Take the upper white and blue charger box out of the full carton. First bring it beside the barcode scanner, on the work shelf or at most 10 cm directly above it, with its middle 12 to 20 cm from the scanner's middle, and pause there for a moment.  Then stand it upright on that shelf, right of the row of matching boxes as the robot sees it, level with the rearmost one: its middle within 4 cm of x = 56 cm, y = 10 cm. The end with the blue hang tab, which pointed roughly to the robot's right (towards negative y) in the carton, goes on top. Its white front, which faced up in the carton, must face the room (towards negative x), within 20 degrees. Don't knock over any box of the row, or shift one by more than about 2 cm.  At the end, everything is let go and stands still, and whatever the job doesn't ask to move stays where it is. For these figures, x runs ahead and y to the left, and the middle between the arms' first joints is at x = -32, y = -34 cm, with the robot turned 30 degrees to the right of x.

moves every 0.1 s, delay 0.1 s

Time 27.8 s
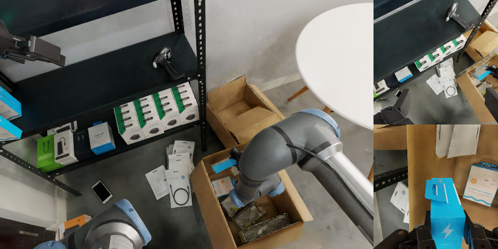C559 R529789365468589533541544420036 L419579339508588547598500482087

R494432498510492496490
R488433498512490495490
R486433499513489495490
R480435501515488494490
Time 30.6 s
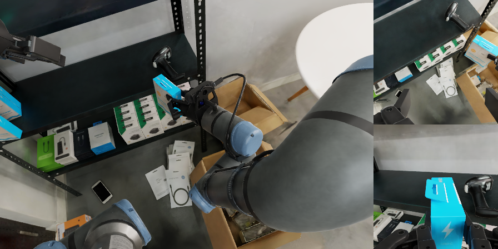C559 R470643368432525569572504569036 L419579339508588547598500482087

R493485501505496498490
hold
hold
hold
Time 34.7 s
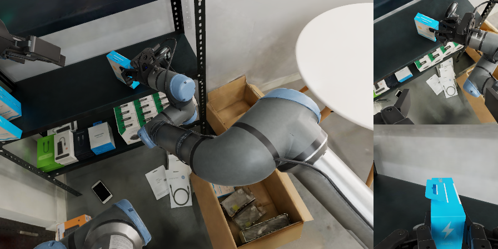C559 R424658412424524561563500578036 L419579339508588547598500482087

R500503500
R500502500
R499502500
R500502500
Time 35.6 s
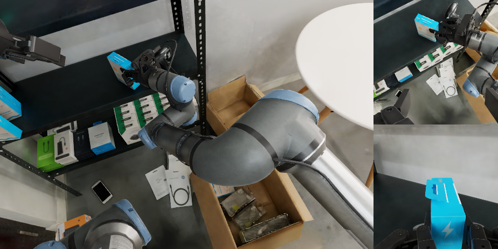C559 R424659412424523561563500578036 L419579339508588547598500482087

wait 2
R500499500
R500498500
R499497500
R499497500
R500497500500500500540
R500497500500500500540
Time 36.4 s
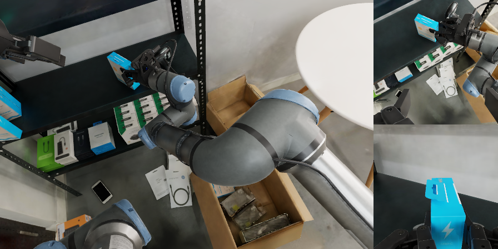C559 R424659412424524561563500578036 L419579339508588547598500482087

R500497500500500500540
R500498500500500500540
R500498500500500500531
R500498500501500500518
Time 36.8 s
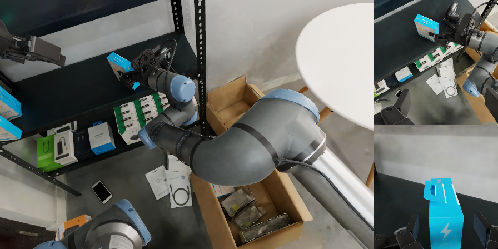C559 R424659412424524561563500578082 L419579339508588547598500482087

R500498500501500500505
hold
hold
hold
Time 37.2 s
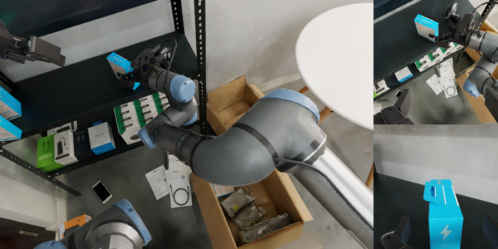C559 R424658412424523561563500578087 L419579339508588547598500482087

R502500499
R511501498
R523501496500501500500
R538499494500502501500
R549498489
R559498484499503500500
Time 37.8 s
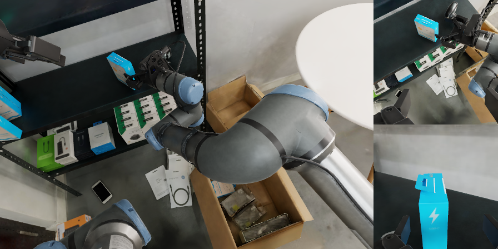C559 R435659410425523562564500577087 L419579339508588547598500482087

R567497479
R574495473500504500500
R580494466501503500500
R582492459500504500500
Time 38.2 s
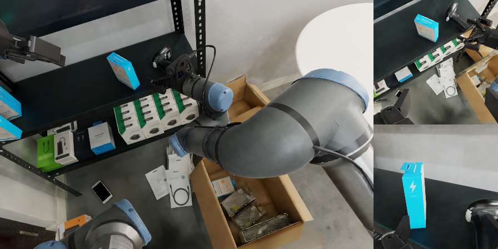C559 R461658401428524565567500574087 L419579339508588547598500482087

R583490454500503500500
R581488449500503501500
R577488446500503500500
R571487445500503500500
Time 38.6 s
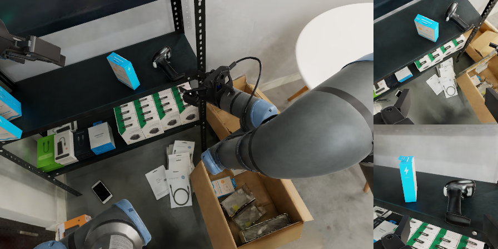C559 R491655383430524568570501571087 L419579339508588547598500482087

R564486448500503500500
R555487452
R545489459500502500500
R533491468
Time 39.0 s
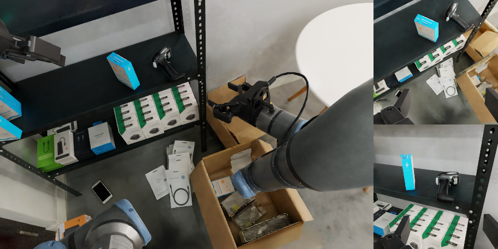C559 R512650366433524570572501569087 L419579339508588547598500482087

R520494480
R509497491
R502499497
hold
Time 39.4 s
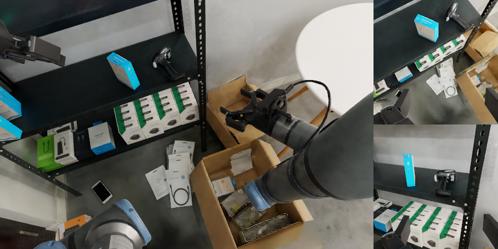C559 R517649361433524570573500569087 L419579339508588547598500482087

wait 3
L499501501
L498506506499499501500
L495513512498497501500
L494521519497495502500
L492527524497493502500
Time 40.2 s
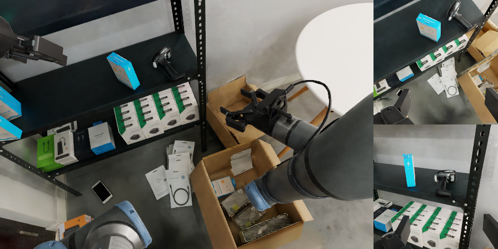C559 R517649361433524570573500569087 L417583342506589546599501485087

L494533530498492503500
L496539534498490504500
L501544537499489505500
L507548539499488505500
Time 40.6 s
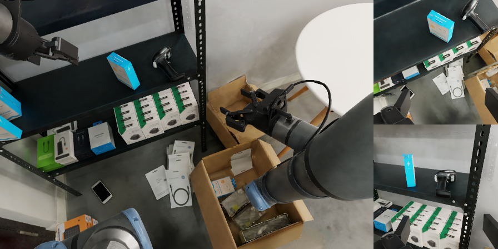C559 R517649361433524570573500569087 L415596354496590544600506497087

L513551539501488505500
L519553537503487505500
L524554533506486505500
L530554527507486504500
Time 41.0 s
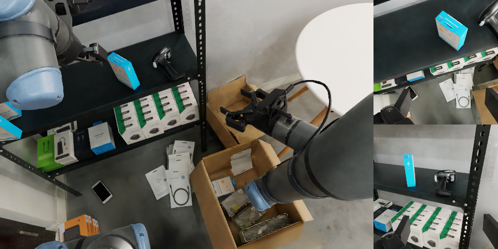C559 R517649361433524570573500569087 L421614368483588545598512513087

L534552521509486503500
L537550515510487502500
L538546509512487502500
L538542502512488501500
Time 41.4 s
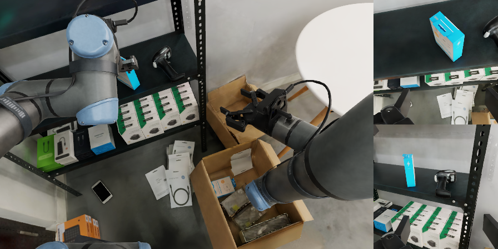C559 R517649361433524570573500569087 L434632375472581552594512531087

L536537496512489500500
L533533492512491499500
L530528490512492499500
L525523488511493499500
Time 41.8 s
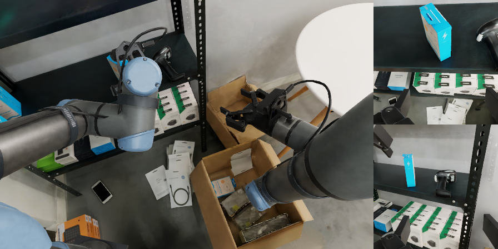C559 R517649361433524570573500569087 L446644373465572560589506544087

L520517489509494498500
L514512490506496498500
L509508494504498499500
L504504497
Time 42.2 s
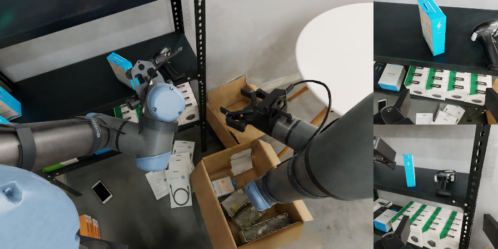C559 R517649361433524570573500569087 L452649369463567564587500550087

L501502499
hold
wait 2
L495500511501496501500
L481502540503488503500
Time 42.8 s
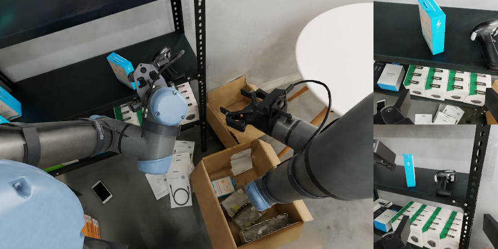C559 R517649361433524570573500569087 L452649370462567564586500550087

L463506573507478506500
L448513590509473508500
L447517582510473508500
L460515556507481506500
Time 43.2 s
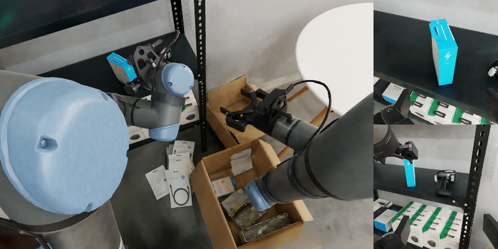C559 R517649361433524570573500569087 L436653397439556556568501573087

L480509526503491503500
L495503506
hold
hold
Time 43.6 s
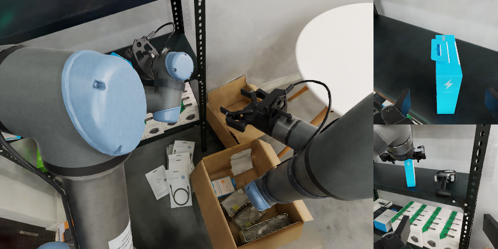C559 R517649361433524570573500569087 L431655403433553552562500579087

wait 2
L490507510
L472522526
L463529533
L475521521
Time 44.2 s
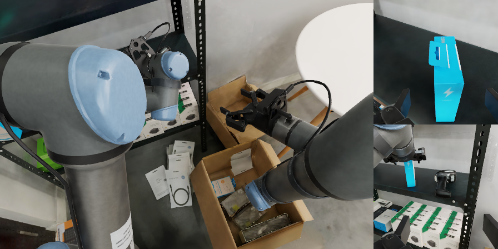C559 R517649361433524570573500569087 L424661410433553552562500579087

L492508507
hold
hold
hold
L499501500500499500460
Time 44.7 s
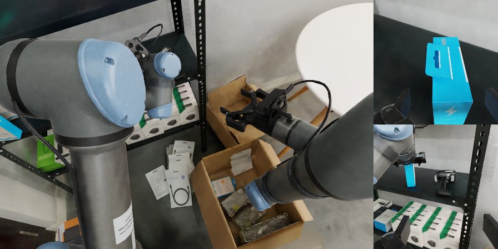C559 R517649361433524570573500569087 L422662412433553552562500579087

L499501501500499500460
L499501500500499500460
L500501500500500500460
L500501500500500500460
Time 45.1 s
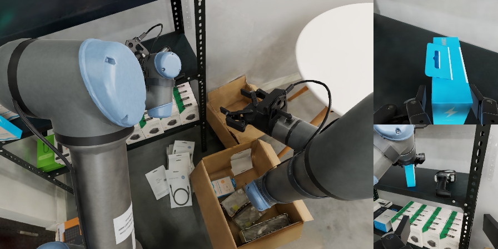C559 R517649361433524570573500569087 L421662412433553552561500579045

L500501500500500500460
L500501500500500500464
L500501499500500500464
L493483497500500500464
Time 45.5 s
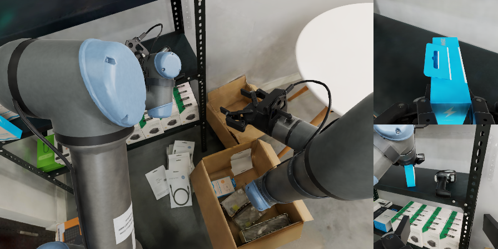C559 R517649361433524570573500569087 L421662412433553552561500579036

L485464494
L486467495
L493484498
L500500500
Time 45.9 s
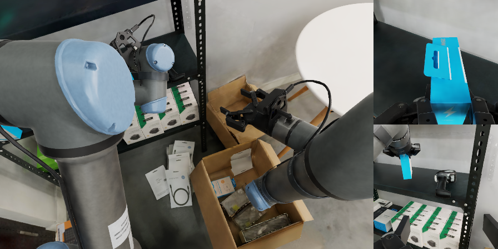C559 R517649361433524570573500569087 L418653411433553552561500579036

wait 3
L490501502500497500490
L462505506499489499490
L423510509499478498490
L386513507499468498490
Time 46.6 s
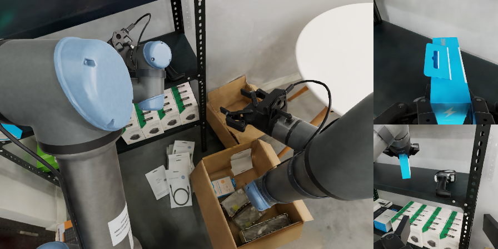C559 R517649361433524570573500569087 L406655413428554543552500586036

L362513499500462499490
L351511487500459500490
L353509475500460501490
L368506467500464501490
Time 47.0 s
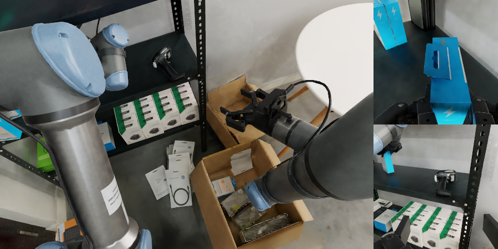C559 R517649361433524570573500569087 L356659409417555504505500600036

L394504467500471502490
L432502475500481502490
L469501488499491501490
L492500496
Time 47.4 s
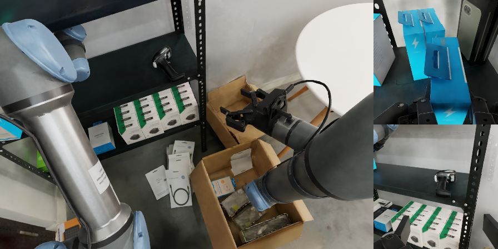C559 R517649361433524570573500569087 L327660399417553481478500597036

hold
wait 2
L499501499
L499502499
L499503499
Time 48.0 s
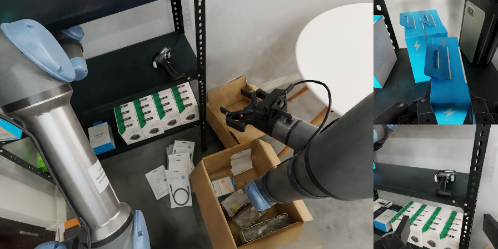C559 R517649361433524570573500569087 L327660399418553481477500597036

L499504499
L499504499
L499504499
L499504499
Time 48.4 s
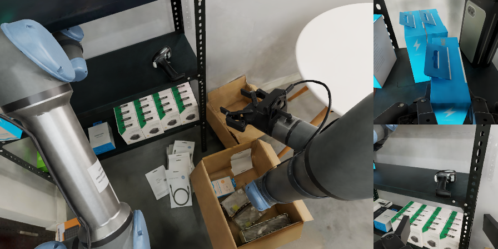C559 R517649361433524570573500569087 L326660399418553481477500597036

L499505499
L500504499
L500504499
L500504500
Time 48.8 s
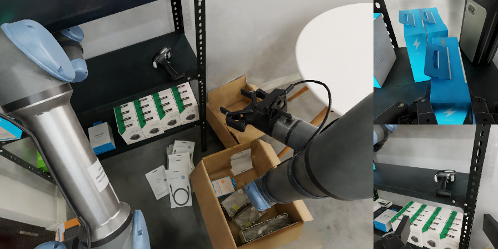C559 R517649361433524570573500569087 L326661399418553481477500597036

L500504500
L500504500
L500503500
L500503500
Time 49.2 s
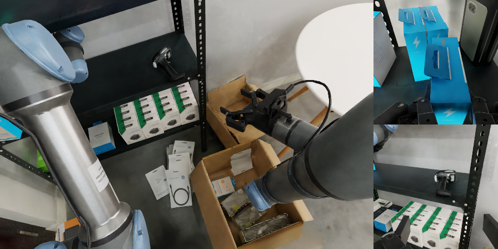C559 R517649361433524570573500569087 L326662399418553481477500597036

L500503500
L500504500
L500504500
L500500500
hold
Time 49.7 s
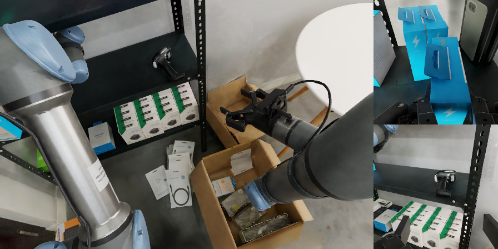C559 R517649361433524570573500569087 L326663399417553481477500597036

L500499500
L500498501
hold
hold
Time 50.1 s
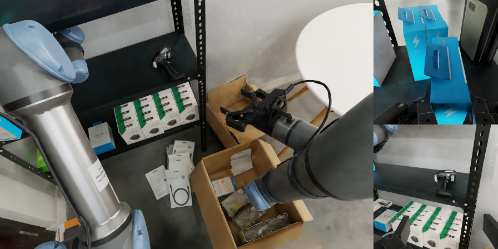C559 R517649361433524570573500569087 L326662399418553481477501597036

hold
hold
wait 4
L500500500500500500539
L501500500500500500539
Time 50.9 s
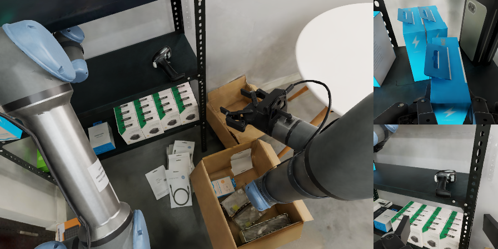C559 R517649361433524570573500569087 L326662399418553481477500597036

L501500500500500500539
L501500500500500500530
L500501500500500500517
hold
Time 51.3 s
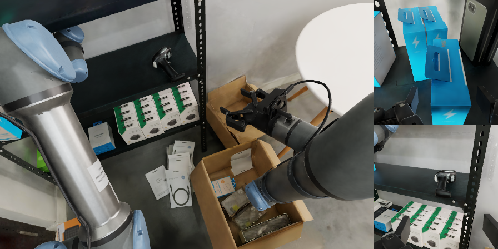C559 R517649361433524570573500569087 L326662399418553481477500597075

hold
hold
L523500506500502500500
L565498515500504500500
L583497517499506500500
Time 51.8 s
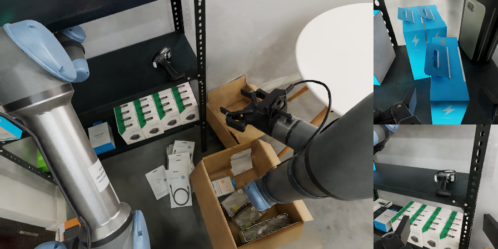C559 R517649361433524570573500569087 L334662402417553482479500598075

L556497510500504500500
L517500501
hold
hold
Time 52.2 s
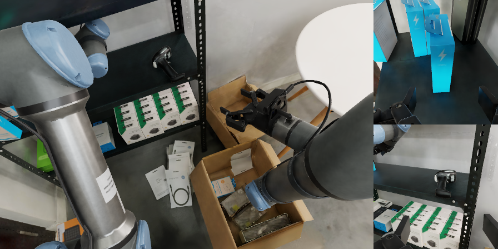C559 R517649361433524570573500569087 L348661404417553485483500599075

hold
hold
hold
hold
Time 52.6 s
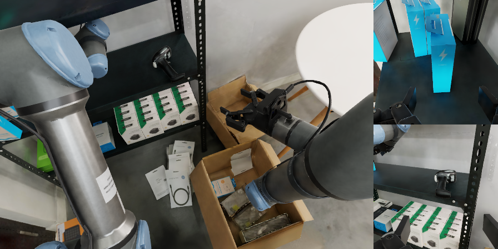C559 R517649361433524570573500569087 L348661404417553485483500598075

hold
hold
hold
hold
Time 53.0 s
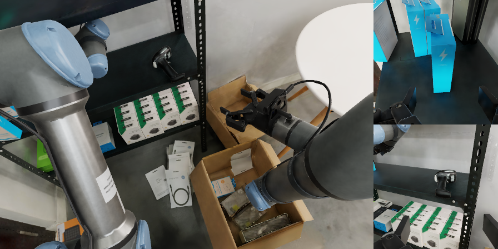C559 R517649361433524570573500569087 L348661404417553485483500598075

hold
hold
hold
hold
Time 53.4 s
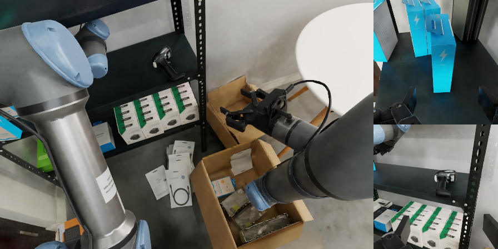C559 R517649361433524570573500569087 L348661404417553485483500598075

done
